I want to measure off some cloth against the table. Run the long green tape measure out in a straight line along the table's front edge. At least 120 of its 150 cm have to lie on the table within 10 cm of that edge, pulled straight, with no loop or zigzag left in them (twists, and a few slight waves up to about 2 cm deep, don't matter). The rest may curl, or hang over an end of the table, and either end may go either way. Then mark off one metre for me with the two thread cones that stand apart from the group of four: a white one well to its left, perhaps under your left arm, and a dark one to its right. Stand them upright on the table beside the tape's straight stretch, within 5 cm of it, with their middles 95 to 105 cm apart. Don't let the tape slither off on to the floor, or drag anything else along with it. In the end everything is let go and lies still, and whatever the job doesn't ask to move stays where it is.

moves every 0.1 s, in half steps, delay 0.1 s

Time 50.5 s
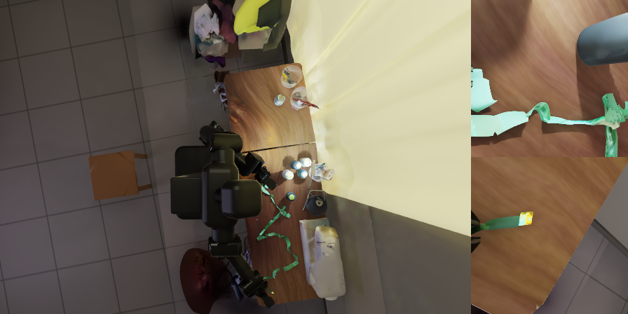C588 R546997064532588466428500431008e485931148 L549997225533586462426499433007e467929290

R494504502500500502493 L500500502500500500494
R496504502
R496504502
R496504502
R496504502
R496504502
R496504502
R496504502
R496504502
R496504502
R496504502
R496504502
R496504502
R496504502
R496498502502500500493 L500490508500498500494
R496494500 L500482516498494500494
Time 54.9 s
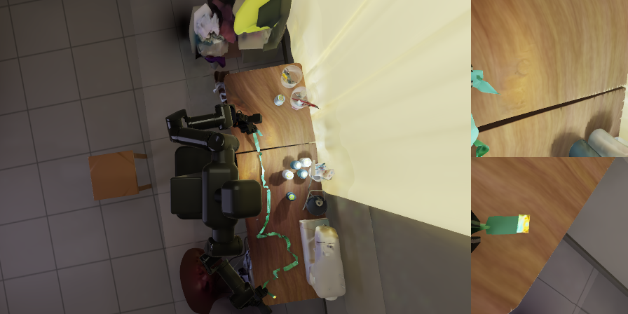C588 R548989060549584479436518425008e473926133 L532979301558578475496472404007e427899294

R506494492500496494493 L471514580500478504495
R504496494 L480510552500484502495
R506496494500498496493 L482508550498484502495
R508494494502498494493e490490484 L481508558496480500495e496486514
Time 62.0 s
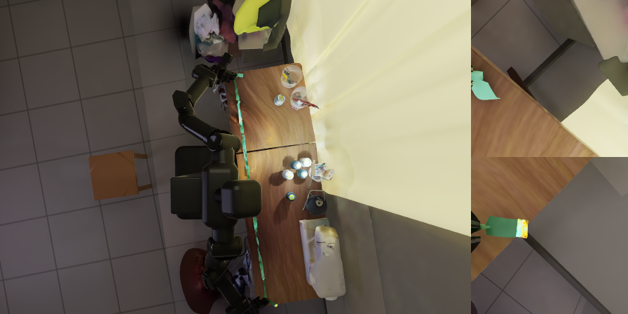C588 R550994045564576490448534422007e476916116 L503994388557580517570463439006e440900316

hold
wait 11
R500500500 L500500500
R500500502 L500500498
R500500502500500498529 L500500498500498500530
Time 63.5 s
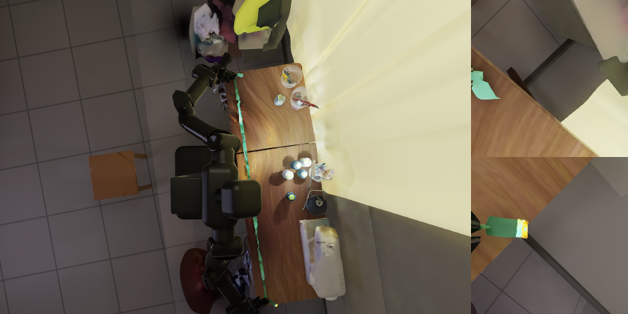C588 R551994045564576490448534422007e476917116 L503994388557580518570463439006e440900316

R498500502500500500529 L500502498500498500530
R496504502502500500523 L500502494498500500524
R498506506502498500507 L500506490498500500507
R498506506 L502504492
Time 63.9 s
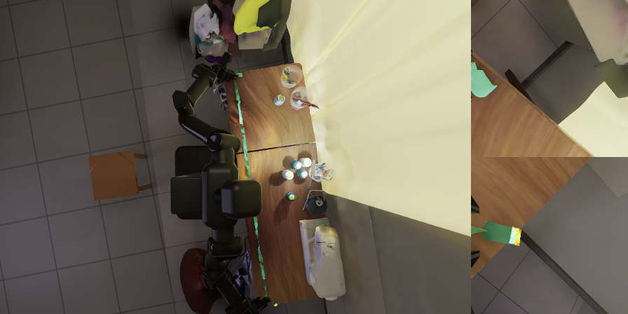C588 R551993045565575490448534422034e476917116 L503993389557580519571464439035e440900316

R498504506 L500504494
R498504506 L502502496
R498504504
R500490502 L500494498
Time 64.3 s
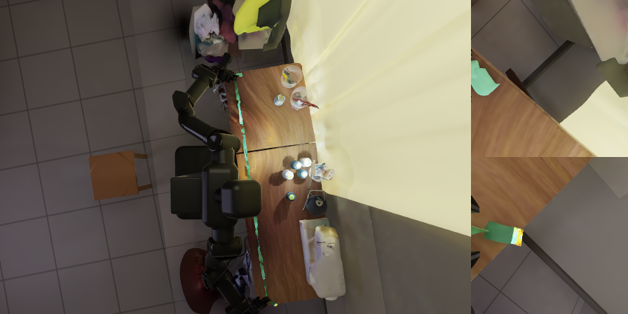C588 R551993045565575490448534422035e476917116 L503993388557580519571464439035e440900316

R502478500 L500486498
R506452504500500500510 L500468502500500500507
R506436508498498500510 L502454504500500500507
R510432530494492498514 L504444504502502500511
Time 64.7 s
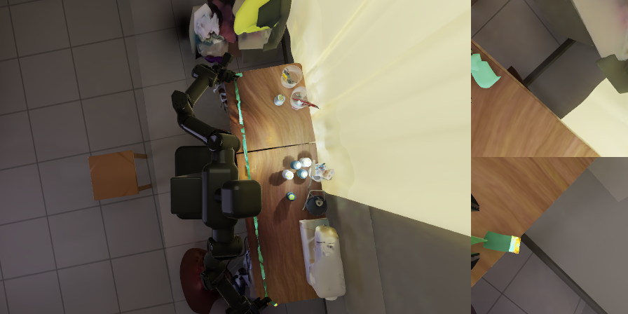C588 R552985047565576492449535421043e473917117 L504989387557580518571463440041e438898315

R508440552494488498509 L506440500504504500508
R507464568494484498509 L510452496506506500509
R507480568494484498505 L514466492506508500506
R505490572494484500500 L514476490504508502500
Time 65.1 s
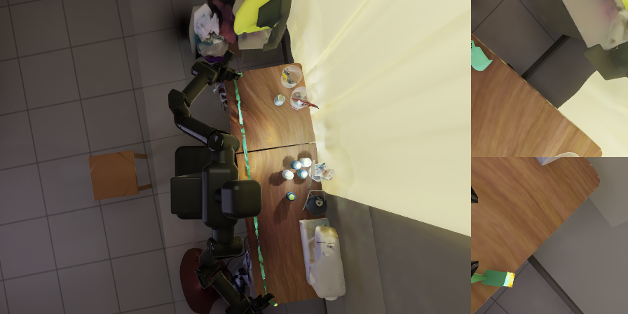C588 R554977058567574495458532415054e466918122 L506980386558580517568465436051e435894315

R507490572494484500500 L518480488506510502500
R507492574494484500500 L522484484506512500500
R507494576494484500500 L524486482508514500500
R502498546496490500500 L512494488504508502500
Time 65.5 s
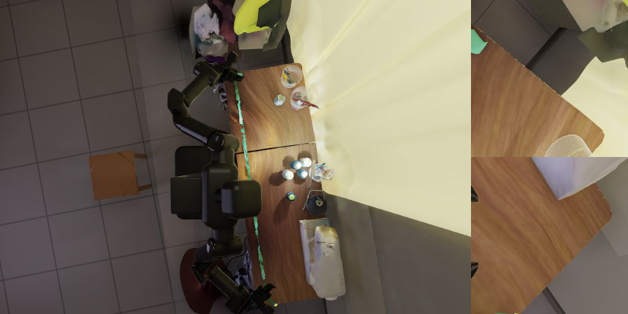C588 R555975071567574499466529410054e461919127 L510976383559579516564467430052e434893315

R502498546496490500507 L514494486504508502507
R505492560496486498507 L518492482506512502507e498502494
R509492578496482498505 L526490478508514500505
R507492576494482498500 L526488478506514500500
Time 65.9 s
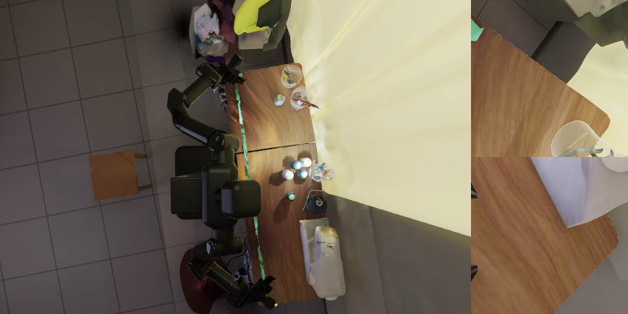C588 R557973084568574503476526406060e456918131 L514975379559579515558471424059e433893314

R509492576494482498500 L526488480506514500500
R507494576494484500500 L526488480508514500500
R504496546496490500500 L516494488504510500500
R502494548496490500506e478484494 L516494486504510500507
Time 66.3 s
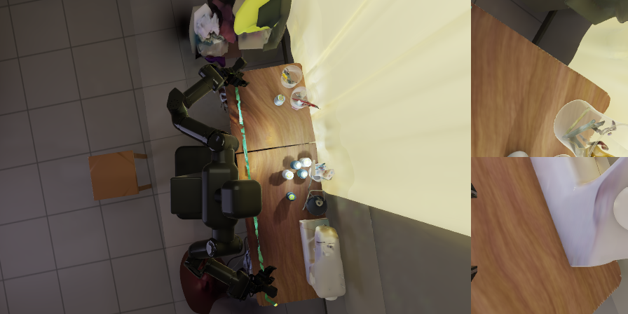C588 R558972096568573507486523404061e451918134 L518973376560579513552474419059e433892314

R505492560494486498506e474480492 L520492484506512502507
R507492576494480498505 L526490478508514502505
R502498546496488500500 L516492488506508502500
R504494546496490500500 L514494488504508500500
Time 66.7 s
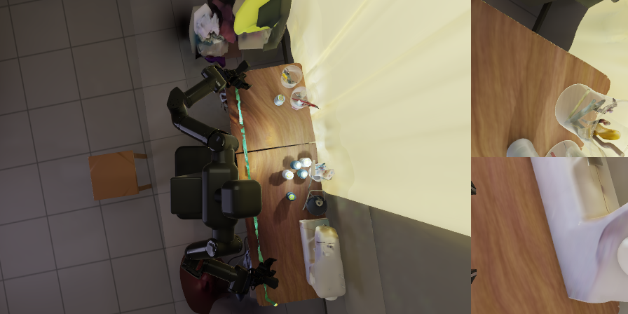C588 R559971108568573511495520402066e447915134 L522971372561579511546477414065e433891315

R507492560494486500500 L520492484506512500500
R509490578494482498500e486486490 L526488480506516500500
R507492576494482498506e488484486 L528488478506516502506
R507492578496482500506 L526490480508514502506
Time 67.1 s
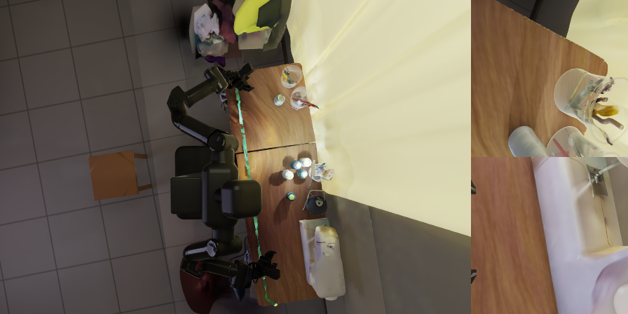C588 R561969119567573515505516401067e446913133 L526970369562578509539480410066e433890316

R509490578494482500505 L526490478508514500505
R506492548496490498500 L514494486504508500500
R504494548498490498500 L516492486504510502500
R505494558494486498500e504494484 L520492484506512502500
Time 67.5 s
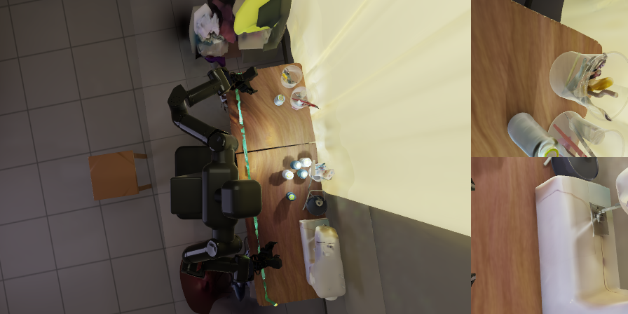C588 R562968132566573519514513402072e445912132 L530968365562578507532484406071e433889317

R509490576494482498500e508494480 L526488480508514500500e506500506
R509490578494482500506 L526490478508514500507
R509490578496482498506 L528488476506516500507
R513486580496482496500 L528490478506516502505
